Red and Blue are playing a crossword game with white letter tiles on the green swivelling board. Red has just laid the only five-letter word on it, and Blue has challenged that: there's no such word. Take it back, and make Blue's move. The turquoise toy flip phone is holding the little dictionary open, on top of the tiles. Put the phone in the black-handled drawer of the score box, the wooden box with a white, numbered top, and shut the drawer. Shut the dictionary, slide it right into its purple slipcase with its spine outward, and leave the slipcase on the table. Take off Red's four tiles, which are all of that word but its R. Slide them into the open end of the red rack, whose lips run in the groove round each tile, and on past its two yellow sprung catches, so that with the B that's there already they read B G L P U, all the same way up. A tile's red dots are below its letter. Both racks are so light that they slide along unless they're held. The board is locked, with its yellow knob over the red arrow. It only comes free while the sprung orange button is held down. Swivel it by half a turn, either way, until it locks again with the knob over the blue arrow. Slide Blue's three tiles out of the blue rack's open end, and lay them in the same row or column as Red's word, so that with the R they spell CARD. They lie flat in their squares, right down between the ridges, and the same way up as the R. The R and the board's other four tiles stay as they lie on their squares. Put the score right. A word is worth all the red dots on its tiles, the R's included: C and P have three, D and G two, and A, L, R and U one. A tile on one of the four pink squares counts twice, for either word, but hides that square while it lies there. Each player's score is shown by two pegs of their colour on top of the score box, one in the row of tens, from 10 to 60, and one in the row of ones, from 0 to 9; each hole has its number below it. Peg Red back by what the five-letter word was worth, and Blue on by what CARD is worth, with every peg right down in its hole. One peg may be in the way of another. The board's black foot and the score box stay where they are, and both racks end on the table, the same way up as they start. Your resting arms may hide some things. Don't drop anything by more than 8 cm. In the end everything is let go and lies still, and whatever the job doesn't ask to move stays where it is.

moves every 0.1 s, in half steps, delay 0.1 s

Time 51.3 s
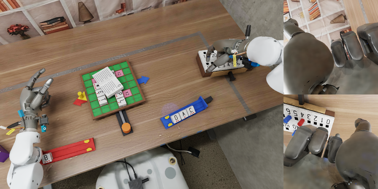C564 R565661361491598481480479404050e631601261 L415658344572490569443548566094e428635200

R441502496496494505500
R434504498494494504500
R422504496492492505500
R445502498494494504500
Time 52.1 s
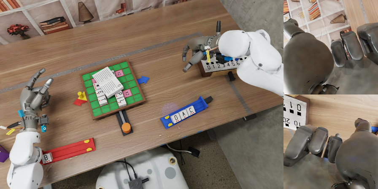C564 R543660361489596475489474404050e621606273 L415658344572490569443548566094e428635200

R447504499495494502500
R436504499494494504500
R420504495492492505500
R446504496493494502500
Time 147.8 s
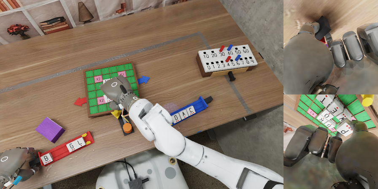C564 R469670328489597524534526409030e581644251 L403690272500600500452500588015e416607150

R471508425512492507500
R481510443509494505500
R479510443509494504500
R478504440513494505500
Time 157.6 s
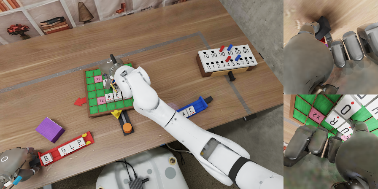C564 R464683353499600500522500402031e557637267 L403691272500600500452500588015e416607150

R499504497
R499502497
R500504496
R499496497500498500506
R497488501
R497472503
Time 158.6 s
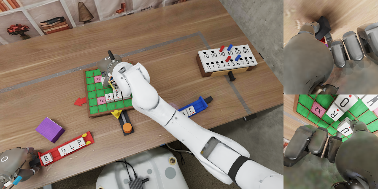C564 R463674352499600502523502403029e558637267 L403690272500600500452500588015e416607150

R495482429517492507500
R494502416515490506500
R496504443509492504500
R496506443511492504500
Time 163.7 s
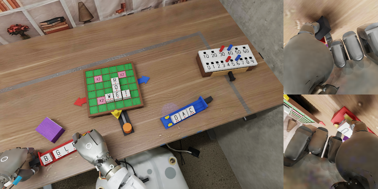C564 R445688290475586545538551423029e571647225 L403691272500600500452500588015e416607150

R486500492
R486500492
R491498496500498500516
R496498499500498500516
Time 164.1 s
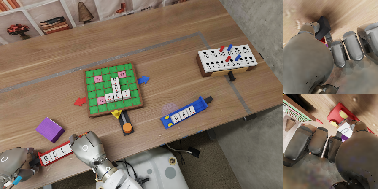C564 R442688289475586544538551423031e568647225 L403691272500600500452500588015e416607150

R499500502500500500509
hold
hold
hold
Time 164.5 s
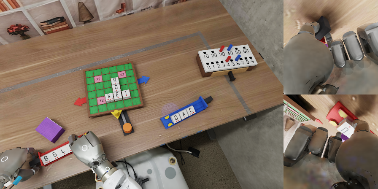C564 R442688289475586544539551423040e568647225 L403691272500600500452500588015e416607150

hold
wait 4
R499474497 L500500500500500500522
R498448493498500499500 L500500500500500500522
R500412500494498498493 L499466504500500500512
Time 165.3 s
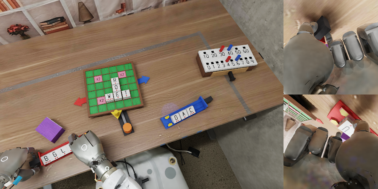C564 R442685289476587544539550422040e568647225 L403691272500600500452500588026e416607150

R505396508491498496493 L495432507
R524406520493500497500 L515428523502504501508
R543434523494500498500 L534446533499506502508
R556458526493500497500 L552456537500506500505
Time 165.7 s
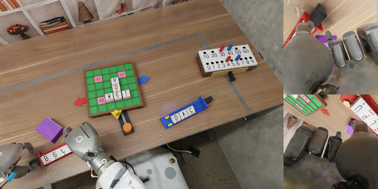C564 R445669290479590538541544420035e571647229 L405680274501600500453501588037e415605150

R538472519 L534468528
R542482519498500499500 L540480529502504501500
R556494517497498497500 L549486534500504500500
R572494526495500496500 L564480544500508500500
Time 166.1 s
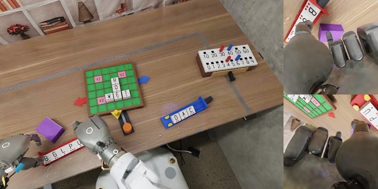C564 R454665294480592535542540418035e578647232 L413675280501600500455500589040e413606153

R554492521 L545484533500506500500
R553494518499500497500 L546484535500506500500
R559500519497500497500 L552484537500506500500
R570500525497500497500 L562478545502508501500e494530547
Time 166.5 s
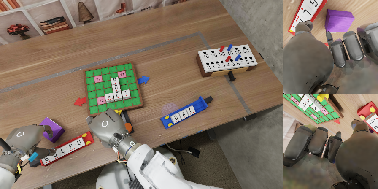C564 R465664297481593532543537417035e588645235 L423672287501600499458501591040e410608160

R552498520 L545484534502506501500e499526536
R552496520499500497500 L548484536502506501500
R559498521496500499500e549480502 L553484540
R568498529497502497500e557474503 L565480547501506498500
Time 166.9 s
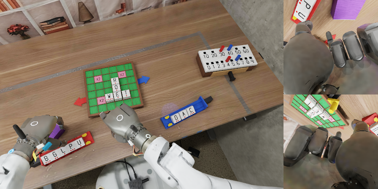C564 R476664301482594529543534417035e598641237 L432669294500600499461500592040e410612168

R553498523 L550482537501506498500
R552498520499500497500 L546482537502506501500
R559500521497500497500 L551482539502506501500
R570498529498500495500 L564480544501508498500
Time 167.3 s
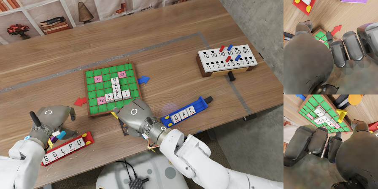C564 R486664305484595526544531416035e608637238 L442666301500600500465500594040e410618177

R551496522 L549484534
R553496523501502498500 L546484535500504500500
R559500521496500499500 L551484539500504500500
R569502527498500495500 L562478545503506499500
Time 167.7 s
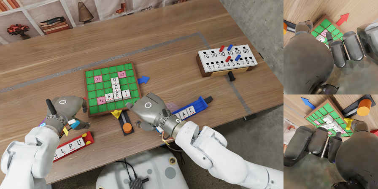C564 R498664309484596523544528415035e619628240 L454663309500600499468501595040e414624189

R553498525 L545484534
R554498521499500497500 L547486533500506500500
R561500519494500498500 L553486536500506500500
R576498532 L563480542500508500500
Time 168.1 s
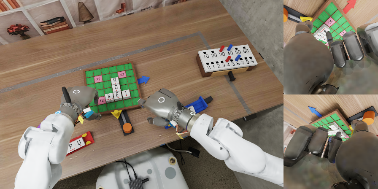C564 R507664312486597521545525414035e626621240 L462660315500600500471500596040e417627198

R553498525 L545486528
R556502522498500495500 L520492514
R563502520496500494500 L500500504
R579500533498500493500
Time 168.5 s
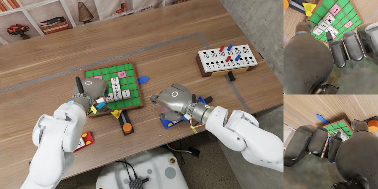C564 R518664316487597519545523414035e632613238 L469658319501600500474500597040e420629206

R551500522
R553502523499502497500
R560502521496500499500
R578502530495502496500
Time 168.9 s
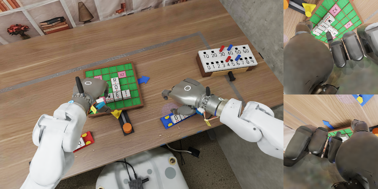C564 R529664321489598517546520413035e636607235 L469658319500600500474500597040e420629206

R553500523
R551500522500502496500
R559502521497500497500
R576502530495500496500
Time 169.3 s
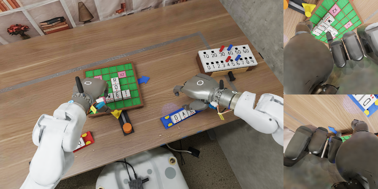C564 R540664325490598515546518413035e638604232 L469658319500600500474500597040e420629206

R552502520
R552502520497502497500
R559506519494500498500
R577508528495502496500
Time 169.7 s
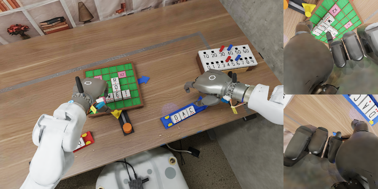C564 R550664328492599512546514413035e639602231 L469658319500600500474500597040e420629206

R550504520
R547512516497500497500
R554524515493498495500
R570530523492502493500
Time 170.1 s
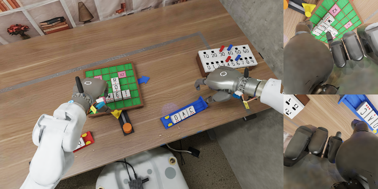C564 R561666332494599509547511412035e639601232 L469658319500600500474500597040e420629206

R552536520491500495500
R534542513493500495500
R521542508493500495500
R514538503493500497500
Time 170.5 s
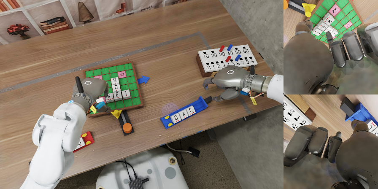C564 R570673336497600504546505411035e639600236 L469658319500600500474500597040e420629206

R507522503
R504520501
R500520500
R498520499499498497500e501492515
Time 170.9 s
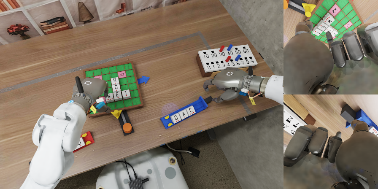C564 R572678337498600502546503411035e639600239 L469658319500600500474500597040e420629206

R498518499e501492515
R500518500496498499500
R503522497
R500518500
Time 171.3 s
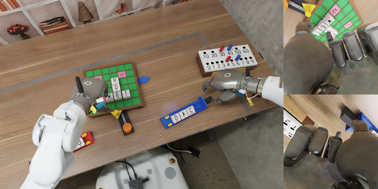C564 R572681337499600501547501411035e639599241 L469658319500600500474500597040e420629206

R499512497
R499506497
hold
hold
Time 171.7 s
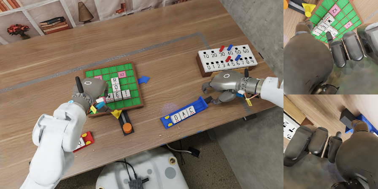C564 R572683337499600500547501412035e638599242 L469658319500600500474500597040e420629206

R500514496499500497500
R501526492
R501530492
R501532496
R501530503
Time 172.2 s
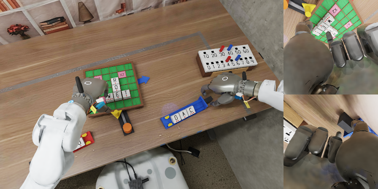C564 R572687336500600500547500412035e638600242 L469658319500600500474500597040e420629206

R500530504
R501520503500500500476
R500510500500500500476e496512499
R500502500500500500492e498510495
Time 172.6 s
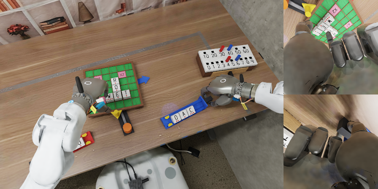C564 R572691337500600500547500412018e637601244 L469658319500600500474500597040e420629206

hold
hold
hold
R502500494498508499507 L531504503508504501500
R504500491500514500500 L559508508514506501500
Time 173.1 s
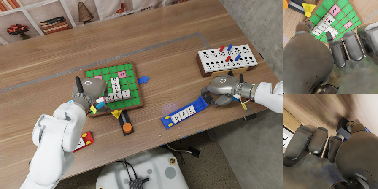C564 R572691337500600500546500411016e637602243 L469658320500600501474499597040e421629206

R503500493500510500500 L554512499509506499500
R501500492500508500500 L556514498509508499500
R502500494500510500500 L563512509514508501500
R503500493500512500500 L581520506515510499500
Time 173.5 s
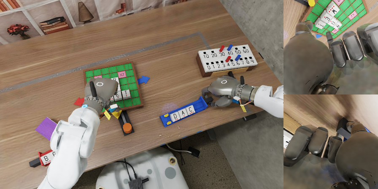C564 R573691336500600500539500408016e637603239 L479659322498599511478489597040e424632205

R502500494500506500500 L556518500509508499500
R500500494500506500500 L554516499509508499500
R502500494500510500500 L561514509514508501500
R503500493500512500500 L581518508514510501500
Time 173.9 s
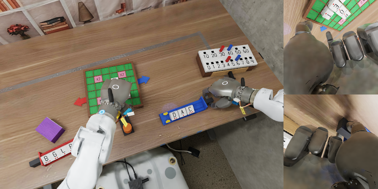C564 R573691335499600500534500406016e637604235 L490661324498598521483479596040e430636205

R502500494500508500500 L558518501508506501500
R500500494500508500500 L557516503509506499500
R500500494500510500500 L564514508513508501500
R501500492500510500500 L579518507514510501500
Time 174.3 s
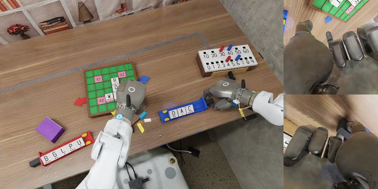C564 R573691334499600501527501404016e637606232 L502663326498595530488470595040e436639206

R502500494498506499500 L555516502511508500500
R502500494498508499500 L555518502509508499500
R502500494500510500500 L561518509513508501500
R501500492500512500500 L579520507516510502500
